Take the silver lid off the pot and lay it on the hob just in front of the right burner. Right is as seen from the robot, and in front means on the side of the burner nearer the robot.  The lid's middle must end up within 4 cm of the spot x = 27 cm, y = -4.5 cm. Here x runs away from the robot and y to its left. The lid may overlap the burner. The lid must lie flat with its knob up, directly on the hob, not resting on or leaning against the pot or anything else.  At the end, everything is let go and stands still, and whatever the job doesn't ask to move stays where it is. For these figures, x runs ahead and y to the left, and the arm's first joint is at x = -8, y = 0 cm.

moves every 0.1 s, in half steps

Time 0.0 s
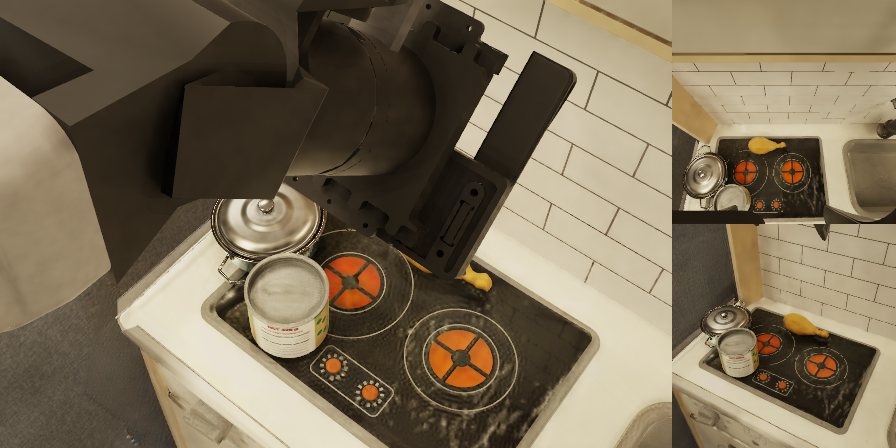C555 R511591320546570555577499437074

R499506508
R496524527500494500500
R491550554500488502500
R474592579495478505500
R454644591486474512500
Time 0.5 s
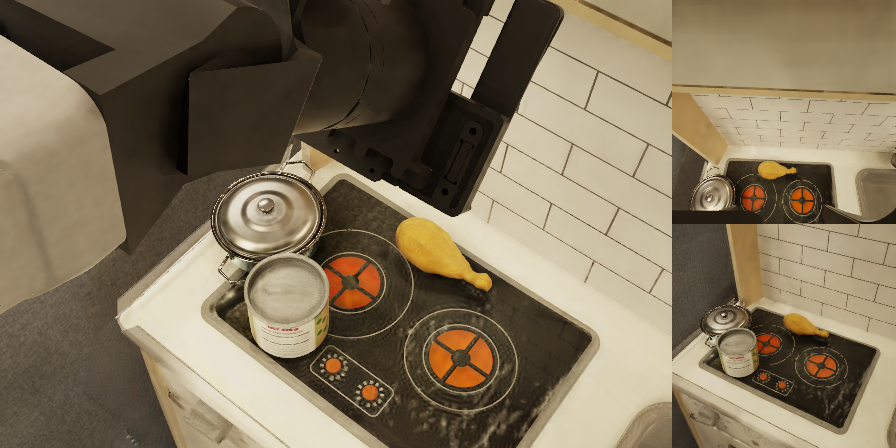C555 R512592332546562564582499443074

R433678588480470513500
R418684582480470513500
R407678566482470511500
R404668548484472511500
R409654527483476509500
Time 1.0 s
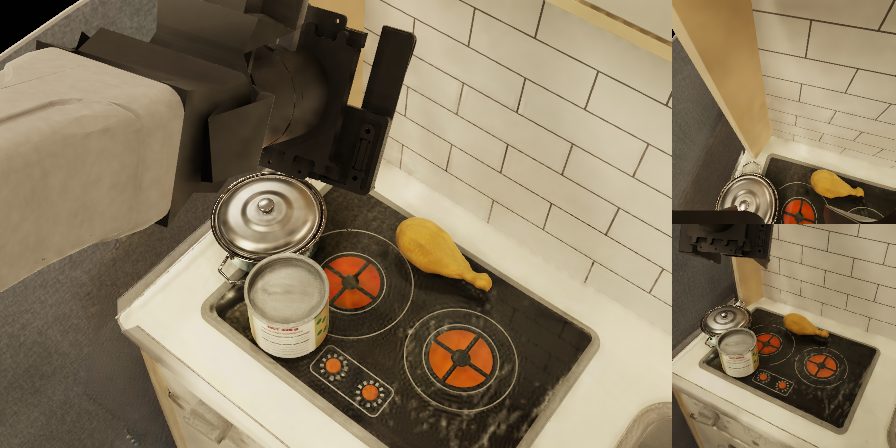C555 R496619352530564571593499462074

R420632509483480509500
R442604493483488509500
R467574483485494508500
R480556479487498506500
R484548478487500506500
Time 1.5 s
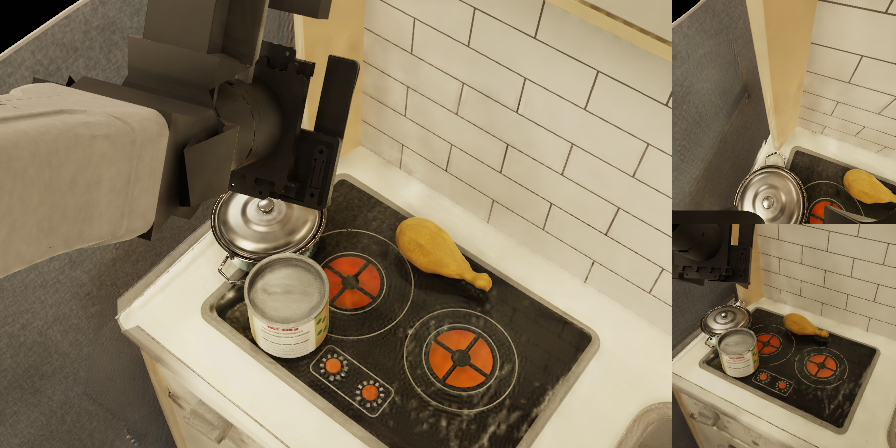C555 R489628355524566572595499469074

R484550478487500506500
R486550478487500506500
R486550476487498506500
R489542480488500504500
R492524489492498503500
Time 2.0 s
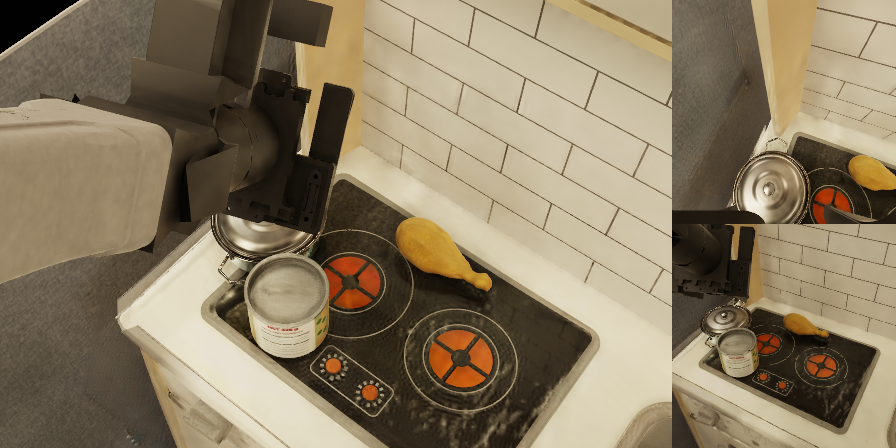C555 R488633352522570568595500469074

R495508497
hold
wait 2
R496516525506498499493
R494532550512494496493
R493532544510494496500
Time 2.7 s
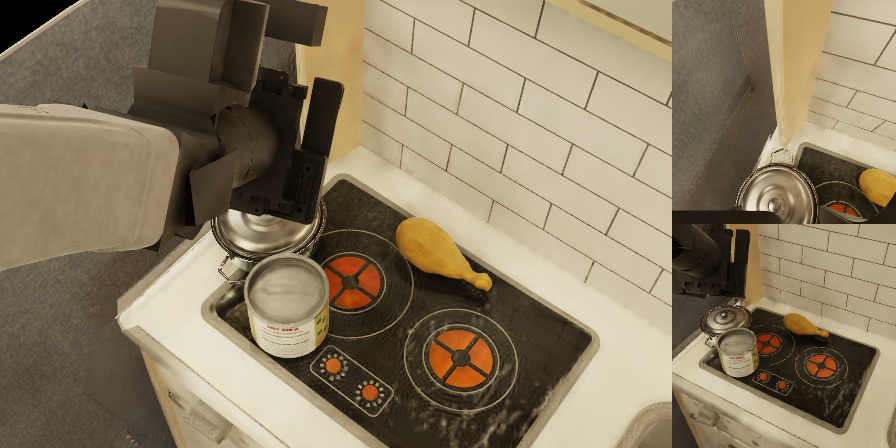C555 R487637357521567571596500471067

R491542522500496500490
R498540512498498500488
R499540508498500500490
R499536504496500501493
R499522504498500500490
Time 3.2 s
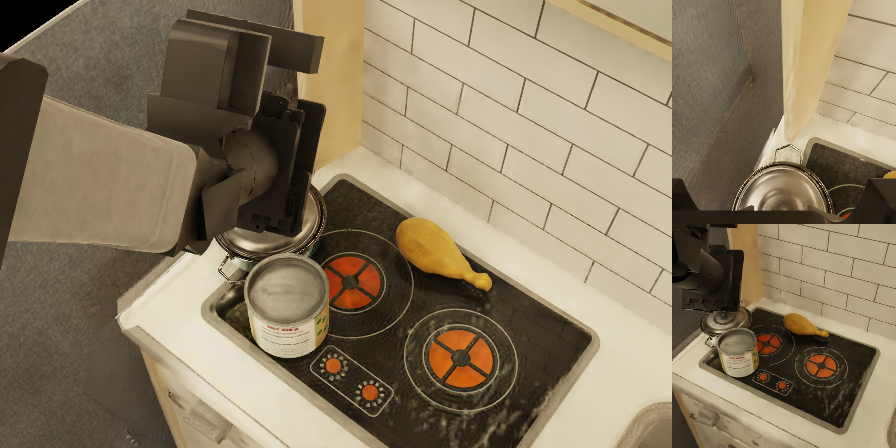C555 R486645359520569570596500472043

R501514504500500500493
R501504506502500500487
R501500506502500500487
R501498504502500500487
R501498504502500500487
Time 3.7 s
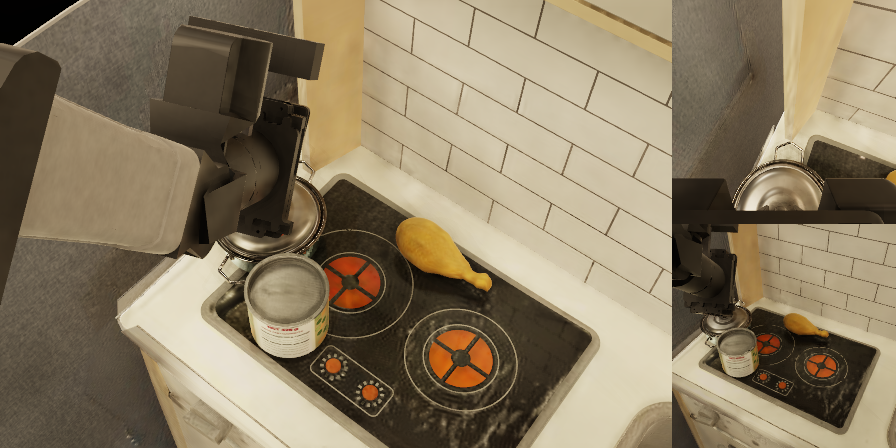C555 R486647359520569569596500472017

R501498504502500500488
R501498504502500500492
R501498504502500500495
R501498504502500500495
R501474508508500497490
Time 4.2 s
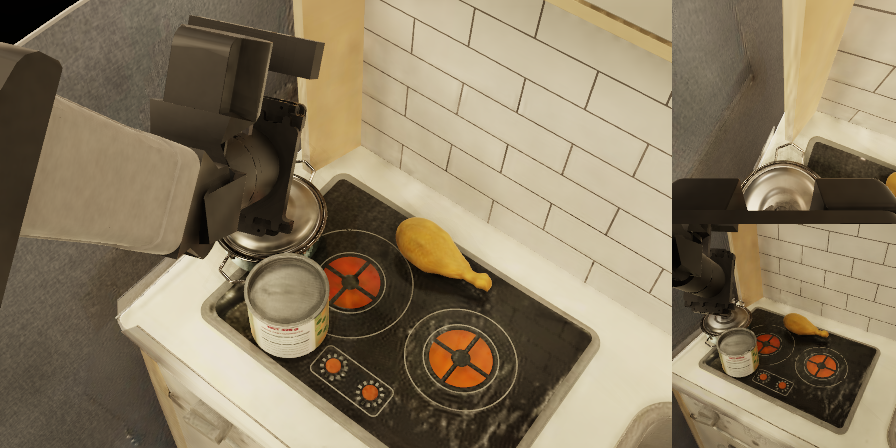C555 R487646359520569570596500472012

R504448514514500496490
R500428502512500496490
R499406492512500496490
R499414494512500496490
R500438502512500496490
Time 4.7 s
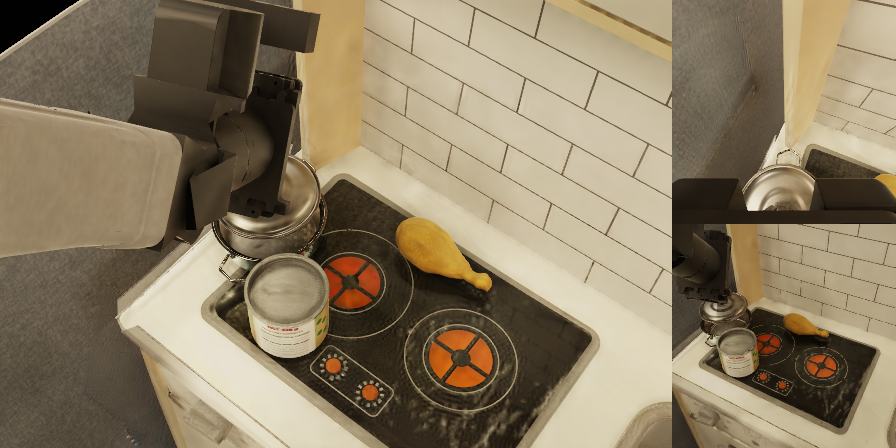C555 R486638359521566572596500472012

R500468502506500497490
R500478498
R500478498
R500478500
R500476502
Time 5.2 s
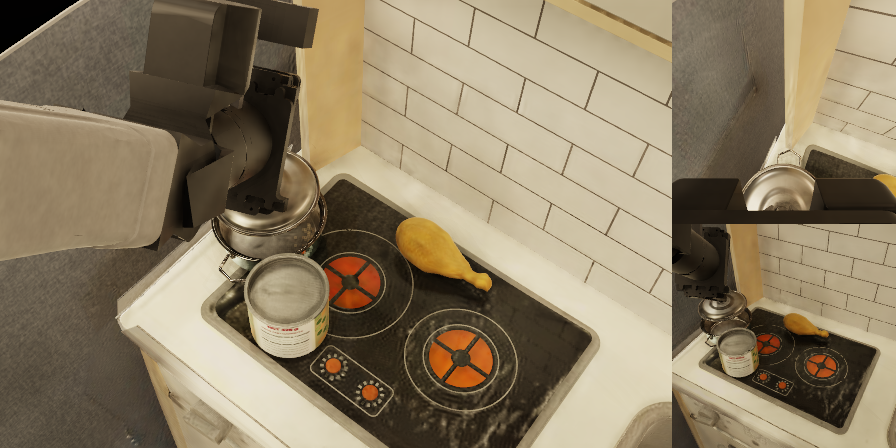C555 R486637359521566573596500472012

R502480502
R502488502
hold
hold
hold
R520498476500508500490
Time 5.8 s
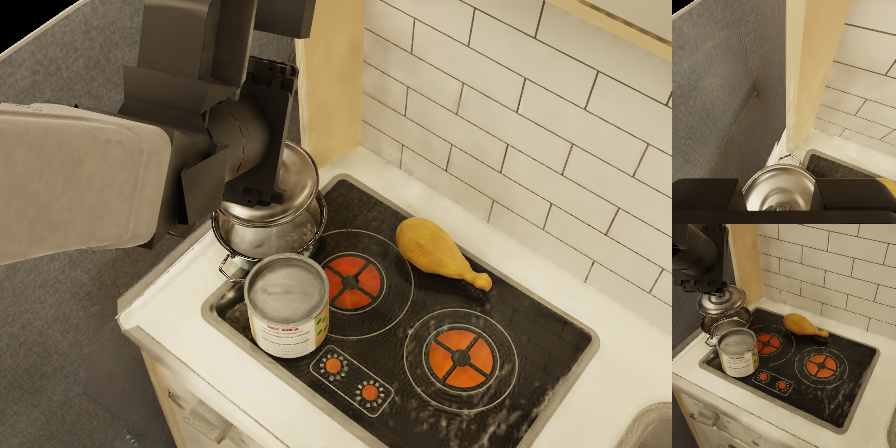C555 R486634359521564574596500473012

R539496453500514500490
R547496440498516500490
R560498434498522500490
R562502431498522502490
R556506432496522503490
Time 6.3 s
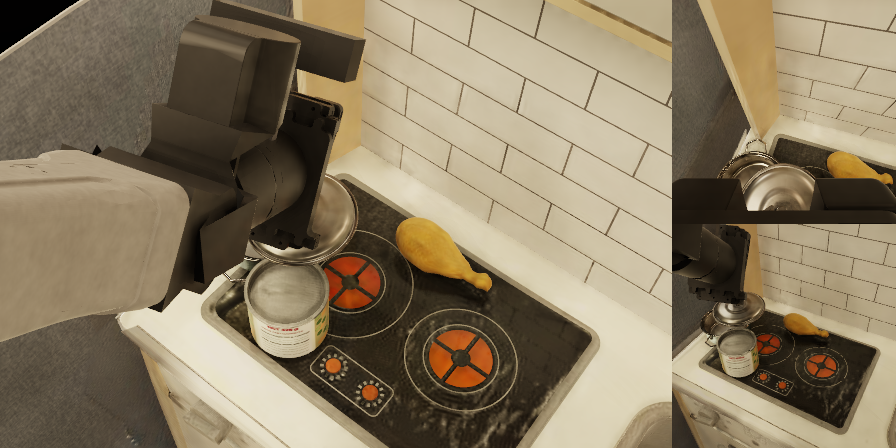C555 R495633347529564571592500461012

R558508430496524503490
R556508430496524501490
R554508431496524501490
R554512431496524503490
R557516428498526502490
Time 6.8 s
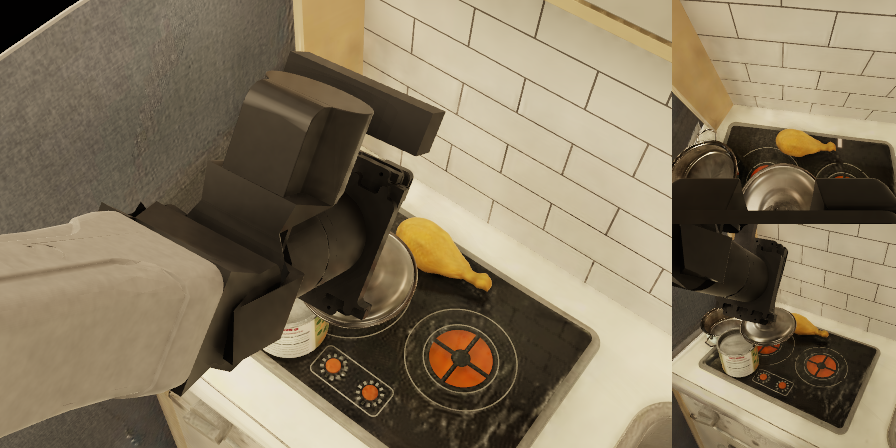C555 R506633334540565564585500447012

R554520431496526503490
R552528433496524503490
R553532437498524502490
R549534439498524502490
R536550450496520503490
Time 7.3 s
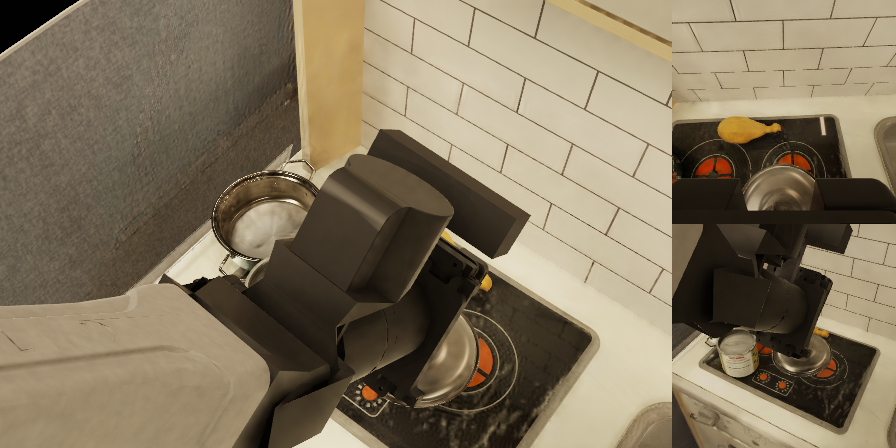C555 R517637322550566556575500433012

R526562463496514503490
R517572467493512507490
R509574466491510509490
R508558472493508507490
R505548481495506505490
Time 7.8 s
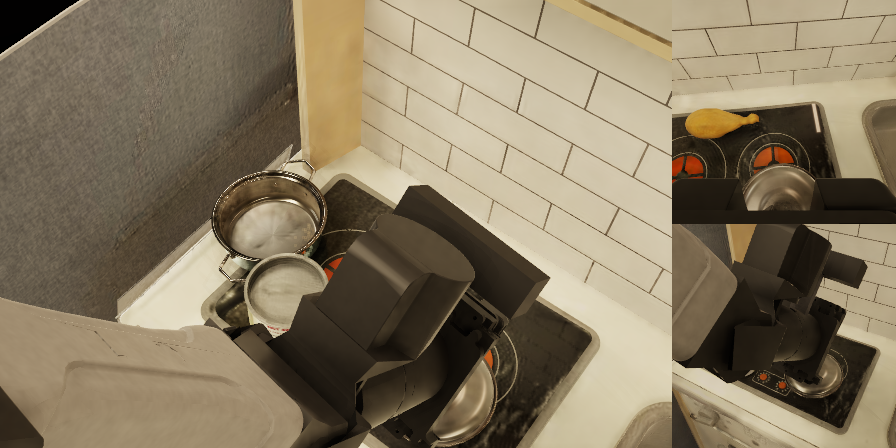C555 R520645318553566553571500429012

R502546486497504505490
R500546486495504505490
R497546484495504507490
R499542484495504505490
R500540486497502505490
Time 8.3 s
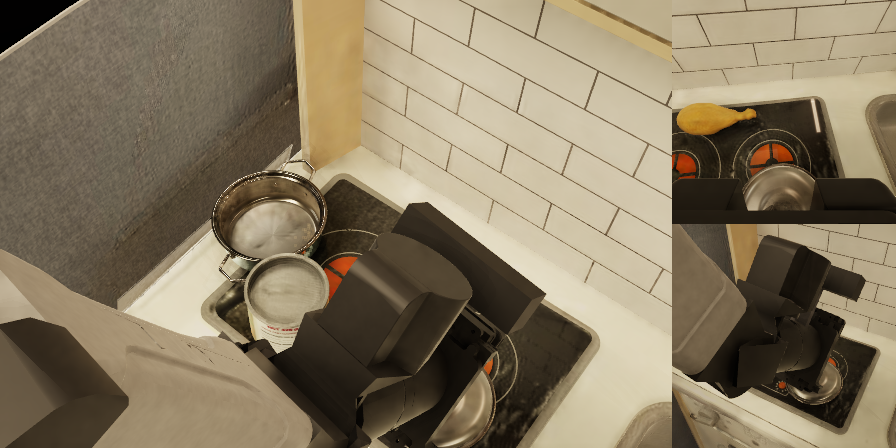C555 R520649318553566553571500429012

R500540486495502505490
R497536484495502505490
R498530486495504505490
R500524486497504505490
R500524488497502505490
R498524488497502505490
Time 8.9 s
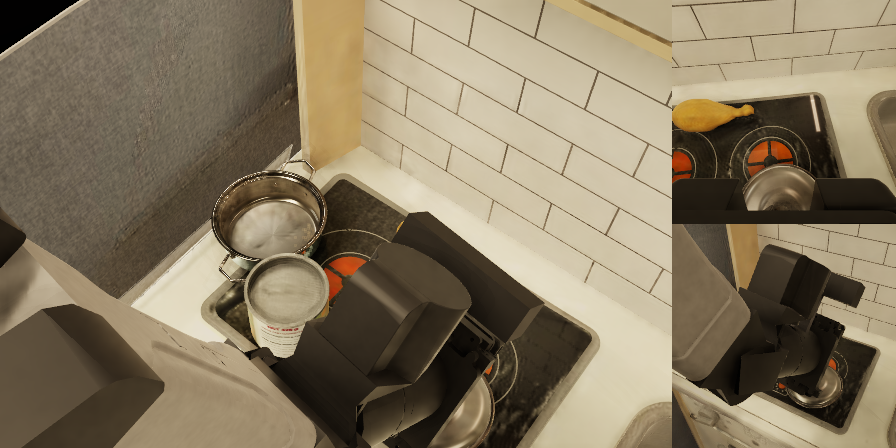C555 R520651318553566553570500429012

R498524488495502505490
R498520488495502505490
R501510494
R501504496
hold
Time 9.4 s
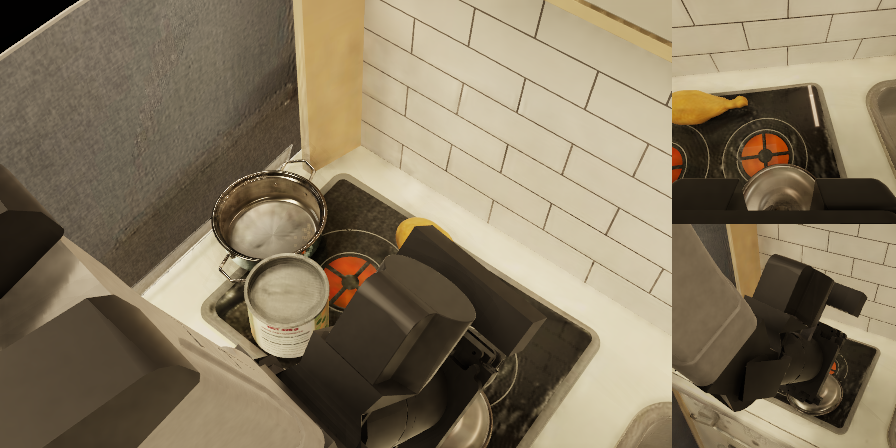C555 R520653316552568551570500428012

hold
hold
R500502500500500500517
R500502500500500500517
R500500500500500500515
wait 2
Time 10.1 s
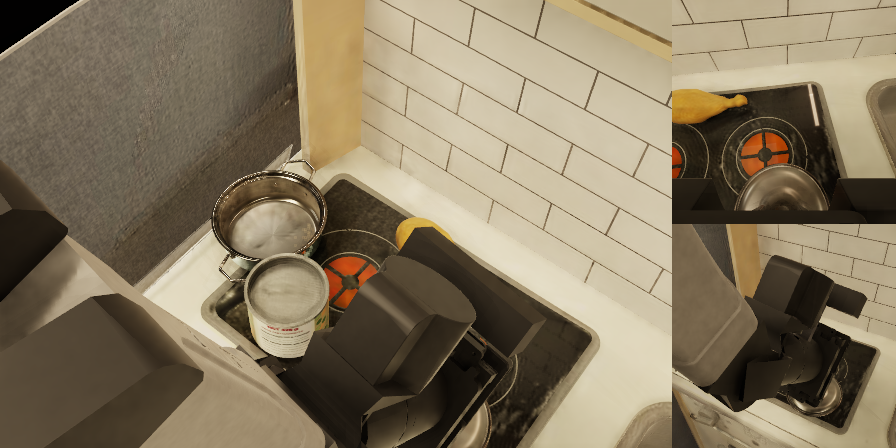C555 R520653316552569551570500428028

hold
hold
R507472507507500493517
R515446516512500488517
R505424507512500488525
R495408497511500490516
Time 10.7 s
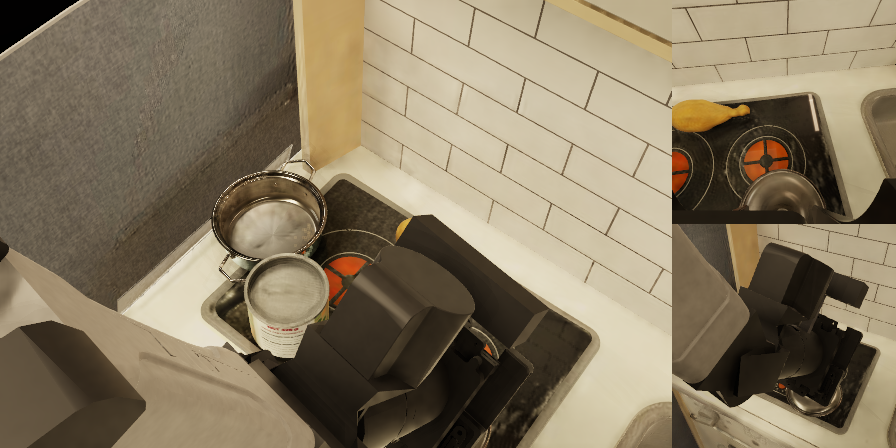C555 R520648316554566552570500428060

R481394481509500492519
R471388472507500493509
R483416482509500491505
R498448498509500491500
R500484502
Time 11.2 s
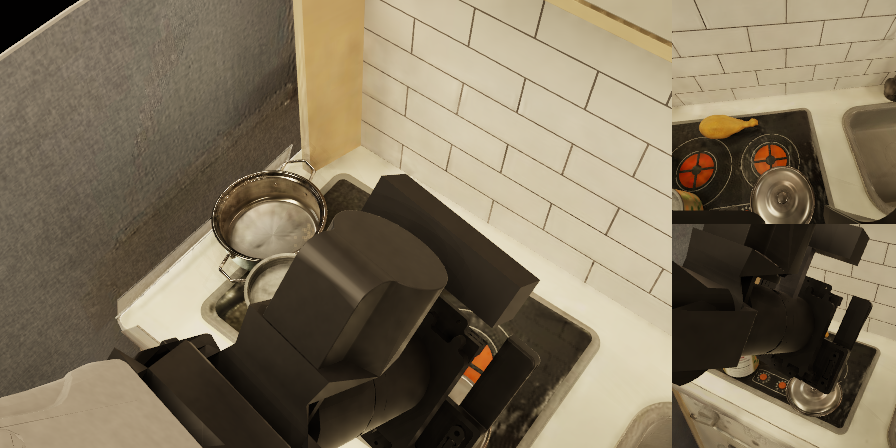C555 R517633313556563554569500428074

R498494500
R498492500
R498494500
R498494500
R498492502
R498494500
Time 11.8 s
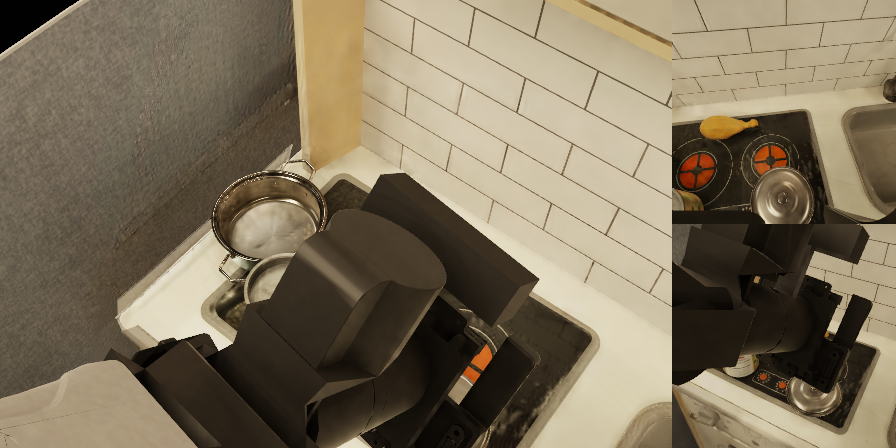C555 R517632313556562555569500428074

hold
hold
hold
hold
hold
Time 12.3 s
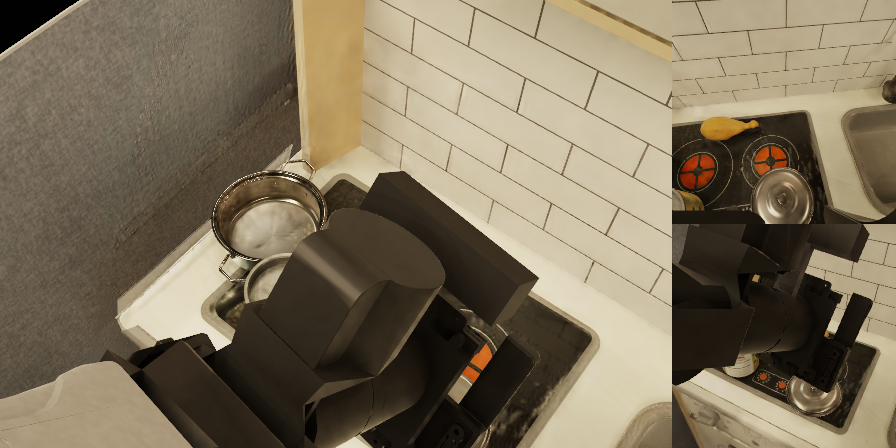C555 R517632313556562555569500428074

hold
hold
hold
hold
hold
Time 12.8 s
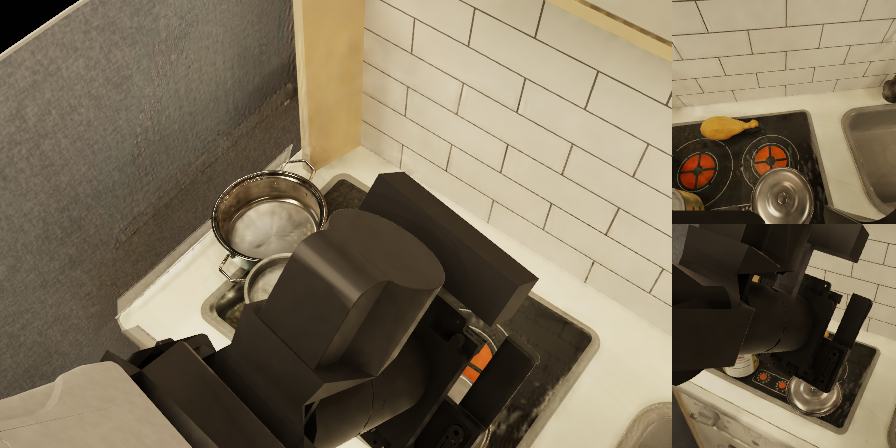C555 R517632313556562555569500428074

hold
hold
hold
hold
hold
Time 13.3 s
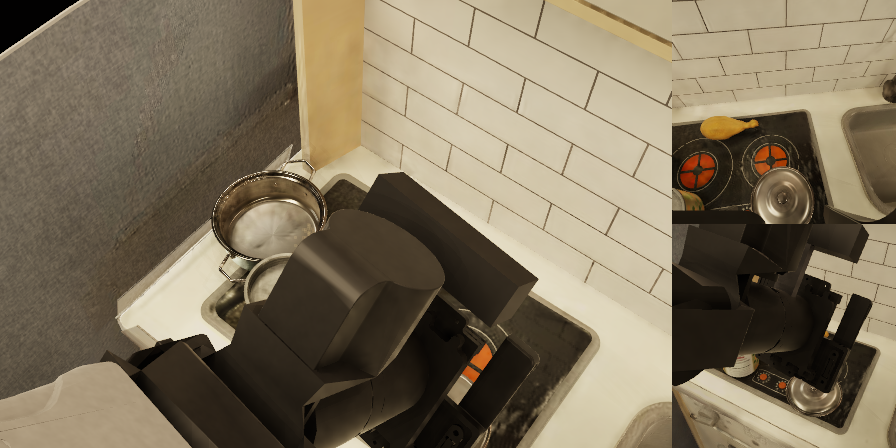C555 R517632312556562555569500428074

done
